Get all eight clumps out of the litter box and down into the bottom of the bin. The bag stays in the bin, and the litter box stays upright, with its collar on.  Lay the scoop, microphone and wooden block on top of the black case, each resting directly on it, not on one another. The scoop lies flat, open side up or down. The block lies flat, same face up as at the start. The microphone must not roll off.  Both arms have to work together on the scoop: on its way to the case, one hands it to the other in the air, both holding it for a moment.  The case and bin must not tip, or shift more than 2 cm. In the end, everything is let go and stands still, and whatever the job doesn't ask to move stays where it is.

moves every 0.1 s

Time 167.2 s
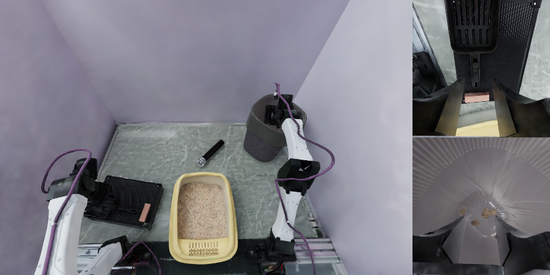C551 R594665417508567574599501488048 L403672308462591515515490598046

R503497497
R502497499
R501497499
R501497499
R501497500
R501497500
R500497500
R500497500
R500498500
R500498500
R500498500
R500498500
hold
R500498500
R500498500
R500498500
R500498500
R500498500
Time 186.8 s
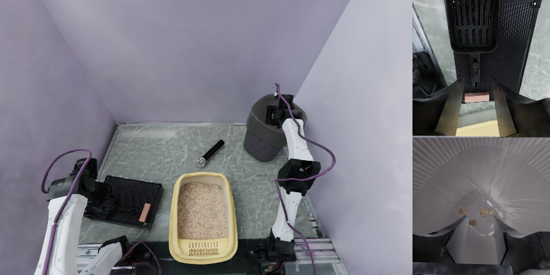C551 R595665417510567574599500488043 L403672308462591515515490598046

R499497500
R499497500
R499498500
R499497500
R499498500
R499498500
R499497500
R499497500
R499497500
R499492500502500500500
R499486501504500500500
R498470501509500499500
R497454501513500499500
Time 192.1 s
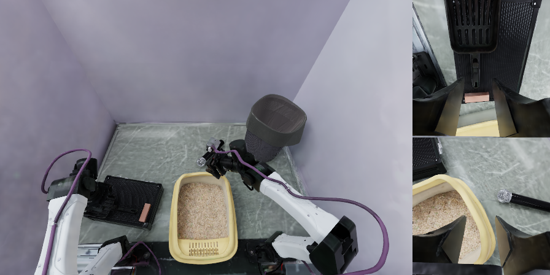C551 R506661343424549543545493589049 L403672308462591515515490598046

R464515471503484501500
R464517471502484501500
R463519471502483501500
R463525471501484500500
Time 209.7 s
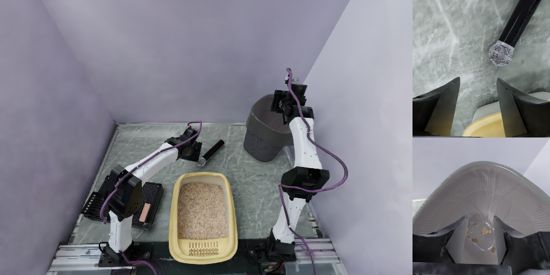C551 R596636419512541590599500487043 L488692373516584552597498474059

R493466496509498499500 L542503527504522498500
R493469495508498499500 L543504528504523498500
R493473495507498499500 L540505524503522499500
R493474495507498499500 L539504523503521499500
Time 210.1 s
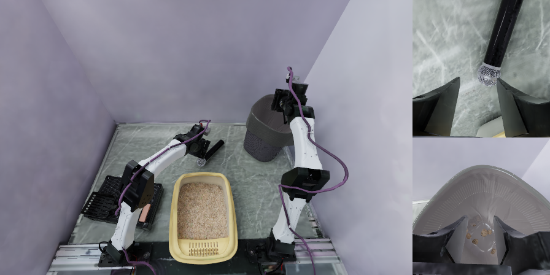C551 R596634419512540591599500487043 L498695382525583551590499457059

R493474495507498499500 L530503514502517499500
R493474495507498499500 L525504508500515499500
R493474495507498499500 L521503506499513499500
R493474495507498499500 L523500509500512498500
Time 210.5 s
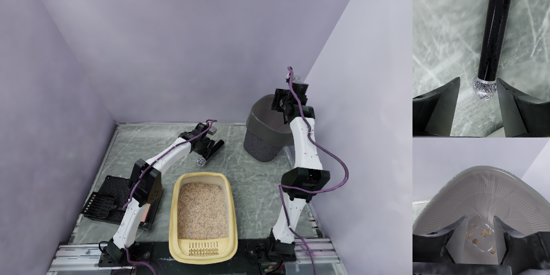C551 R596633418512539591599500487043 L503697386530582549584501446059

R493476496507498499500 L521501508500511498500
R494483498505498499500 L518502503499510499500
R497494500 L517502502499509499500
R499505503 L517501502499509498500
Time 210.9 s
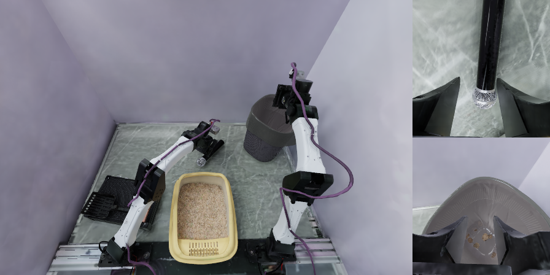C551 R594625417512532594599500488043 L506698389532582547581502441059

R500510503 L516501502499509498500
R500510503 L516501502499509498500
R500510503 L514501501499507498500
R500510503 L512500499499506498500
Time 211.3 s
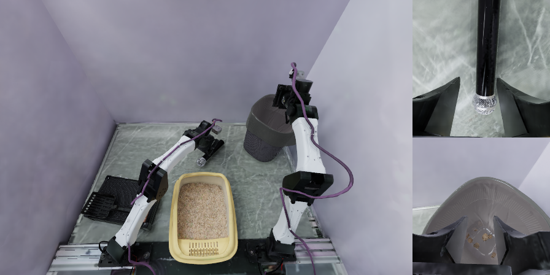C551 R594625417512532594599500488043 L508699390534582546578502438059

R499510503 L510499497499505498500
R500510503 L510498497499504497500
R499509503 L510497498499504497500
R499509503 L510497498499503497500
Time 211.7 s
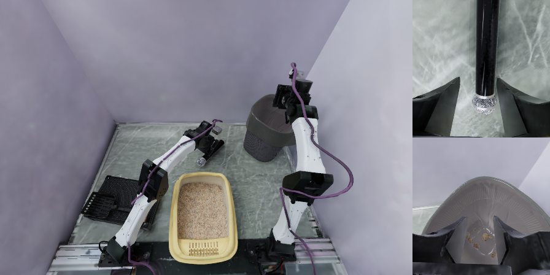C551 R594626417512532594599500488043 L508700390534583545578502437059

R499509503 L510497498499503497500
R499509503 L510497499500503497500
R499509503 L510498499500503497500
R500509503 L510498499500503497500
R500508503 L510498499500503497500
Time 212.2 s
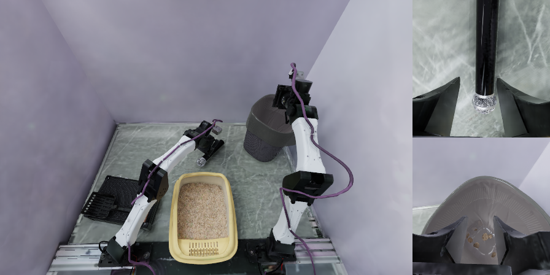C551 R594626417512533594599500488043 L508699390534583545577502437059

R500507503 L510498499500503497500
R499507503 L510498499500503497500
R499507503 L509498500500503497500
R499507503 L508498501500502497500
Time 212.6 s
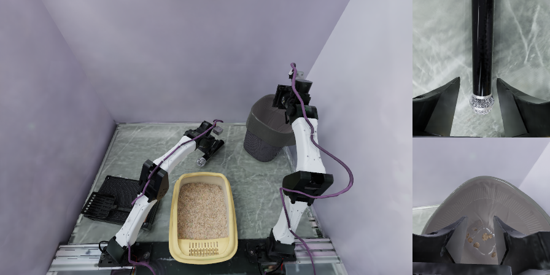C551 R594626417512533594599500488043 L510699389536582544576501435059

R500507503 L505498501
R500507503 L502498501
R500507503 L501498501
R500507503 L501498502
R499507503 L501498502
R500507503 L501498502
R500507503 L501498502
R500507503 L501498502
R499507503 L501499502
R500507503
R500507503
R500507503 L502503502
R500507503 L503507503
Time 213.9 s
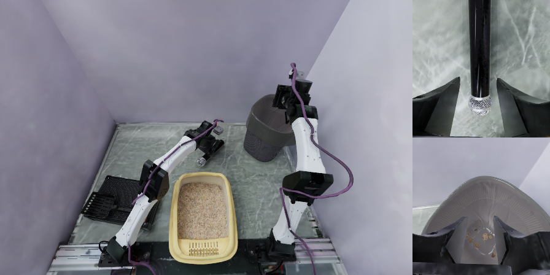C551 R594626417511533594599500488043 L511699389537582543576500435059

R500506503 L504516504500500500500
R500506502 L505522504499499500500
R500507502 L505522504
R500507502 L504520503
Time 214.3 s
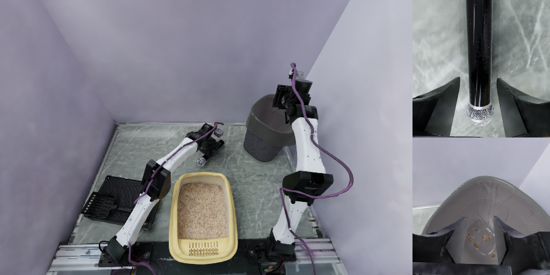C551 R594626417511533594599500488043 L511706390536583542576500435059

R500506502 L503514503500499500500
R500506502 L503510503
R500505502 L502512502
R500505502 L501514501
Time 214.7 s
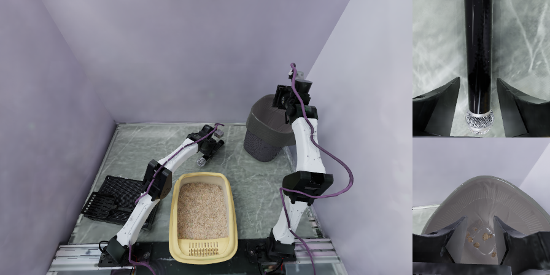C551 R594626417511533594599500488043 L512708390537583542576500435059

R500505502 L501512500
R500505502 L500513500499499501500
R500505502 L499516498
R500505502 L498517497497499502500
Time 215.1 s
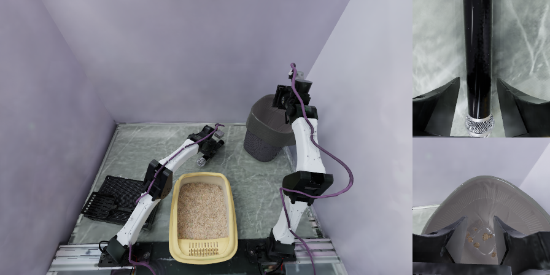C551 R594626417511533594599500488043 L513710391537583542576500435059

R500505502 L498513498
R500505502 L498510498
R500505502 L498505499
R500505502 L499501499
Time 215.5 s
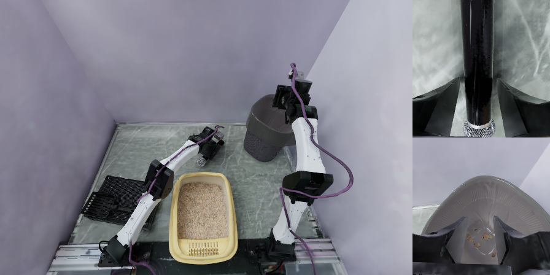C551 R594626417511533594599500488043 L513713391536584541576500435059

R500505502
R500505502
R500505502
R501505502
R500504502
R500503502
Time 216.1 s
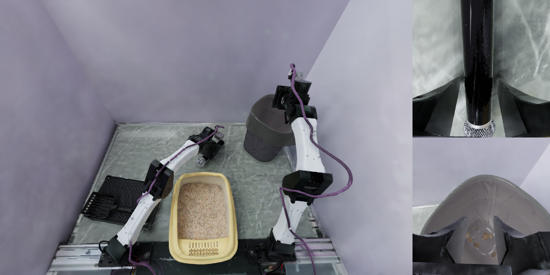C551 R594627418511534594599500488043 L512713390536584541576500435059

hold
hold
R500498499
R500498499
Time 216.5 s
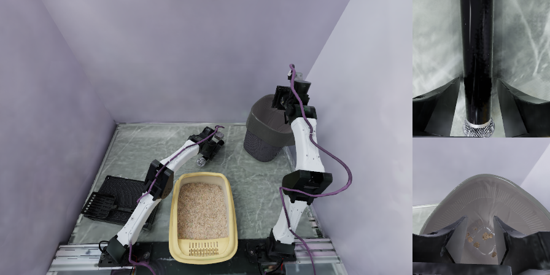C551 R594628418511534593599500488043 L512713390536584541576499435059

R500498499
R500498499
R500498499
R500498499
R500498499
R500498499
R500498499
R500498499
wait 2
R500498499
L500500500501500500460
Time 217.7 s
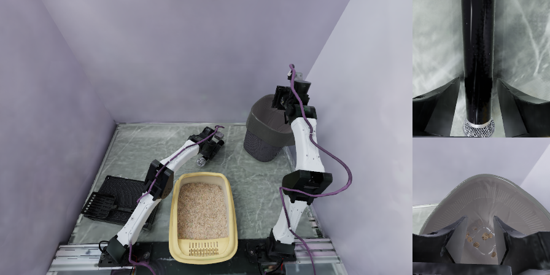C551 R594628418511534593599500488043 L512713390535584541576500435053

L500500500501500500460
L500500500500500500460
L500500500500500500463
L500500500500500500463
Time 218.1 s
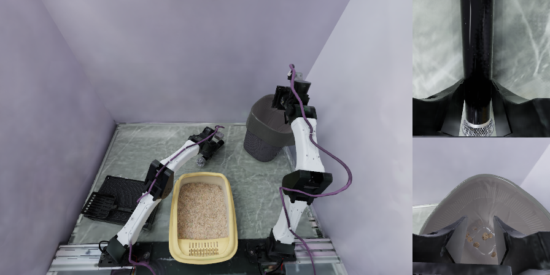C551 R594628418511534593599500488043 L512713390535584541576500435038

L500500500500500500463
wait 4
L500494501501500499490
L500488500
L498473500502499498490
L497458499503498498490
L491439496504493496490
L485421493506488495490
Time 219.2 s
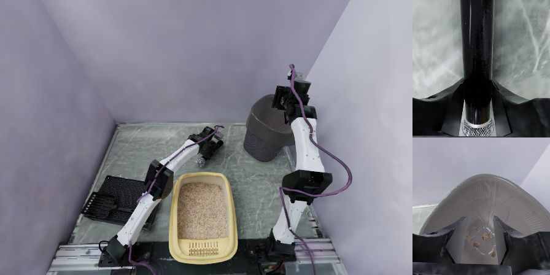C551 R594628418511534593599500488043 L511711389533586540578499437038

L488424496507489494490
L482415494510485492490
L478415493510480491490
L469420487509475492490
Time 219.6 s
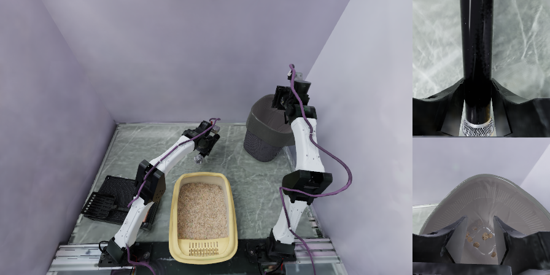C551 R594628418511534593599500488043 L506693385529583547586499449038

L467417488510472491490
L474434493509478493490
L472435492508477493490
L470437490508476493490
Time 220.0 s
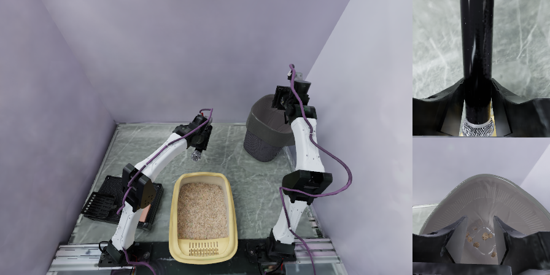C551 R594628418511534593599500488043 L500677382522579557595497468038

L463434484507472493490
L459424482508470493490
L467434486508477494490
L466434486509476494490
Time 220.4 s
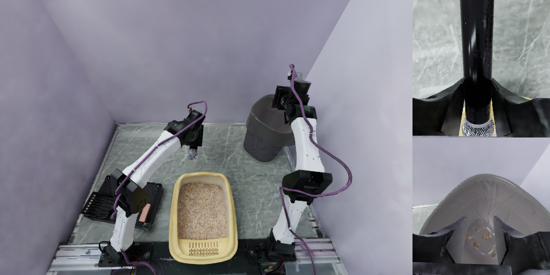C551 R594628418511534593599500488043 L491664378511577563599494490038

L464435485508475494490
L457441480506473495490
L452443477505472496490
L456456479504477497490
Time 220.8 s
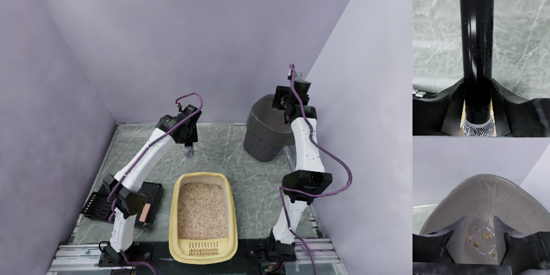C551 R594628418511534593599500488043 L484653374499577564599492511038

L452467477502477499490
L449475476501477500490
L448478477501478500490
L443484477501477501490
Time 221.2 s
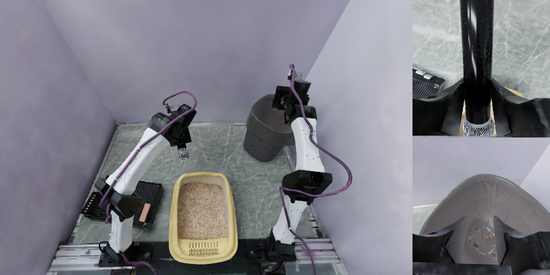C551 R594628418511534593599500488043 L475649367489579561596492528038

L441491475500476502490
L445496476500477502490
L447503477501476502490
L449508478502476502490
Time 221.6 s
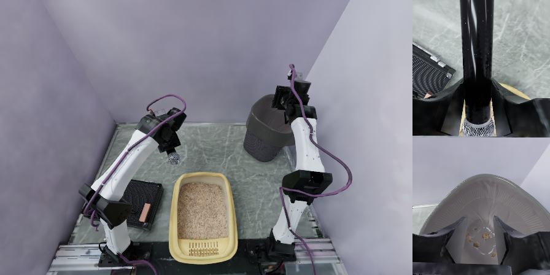C551 R594628418511534593599500488043 L462651360477581553589495546038

L451511479502477502490
L452511482504477501490
L452511484505476501490
L453512485505477501490
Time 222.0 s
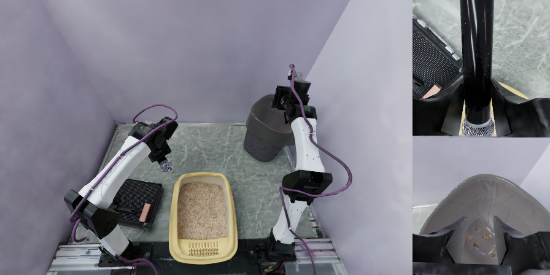C551 R594628418511534593599500488043 L451658352467583544578498563038

L453513484505477502490
L454515484505477502490
L455516483505477503490
L454516483504477503490
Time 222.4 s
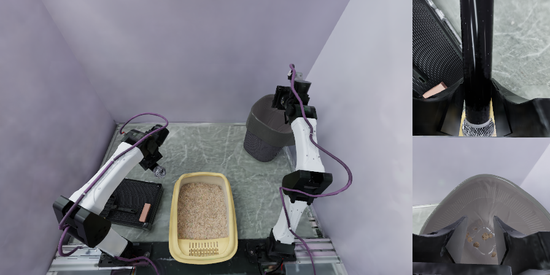C551 R594628418511534593599500488043 L441665347459584535564499577038

L453517482504477503490
L453517482504477504490
L453518480503477504490
L453518480503478505490
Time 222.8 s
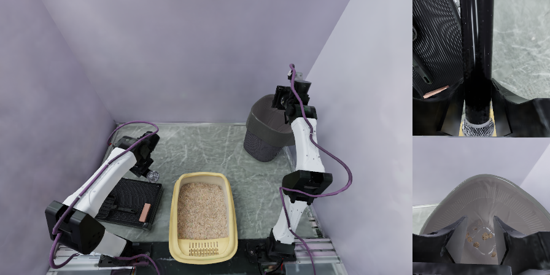C551 R594628418511534593599500488043 L430672342453585525547499588038

L454518480503479505490
L454520479502479505490
L455521478502479505490
L459519481502481505490
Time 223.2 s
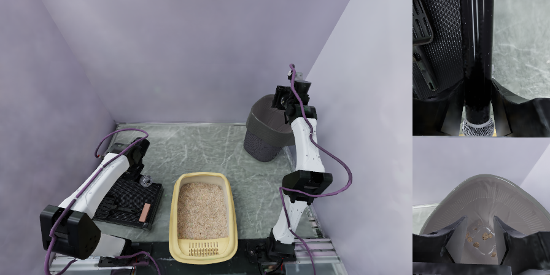C551 R594628418511534593599500488043 L419680336449585515529500596038

L464523482501484505490
L469524484501487506490
L475519487501491506490
L481519490501494506490
